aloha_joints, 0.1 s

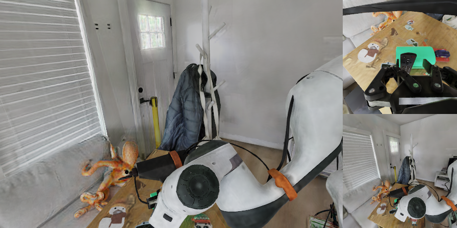R joints 38 -5 -3 -129 -54 123 -74, 531 187 130, 54 -47 -70, -64 -77 2, 66. Camera 250 569 597, 50 -79 -36, -86 -51 -6
[0.655, -0.094, -0.055, -2.248, -0.951, 2.148, -1.298, 0.75]

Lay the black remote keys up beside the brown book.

[0.648, -0.067, -0.059, -2.220, -0.948, 2.163, -1.311, 0.70]
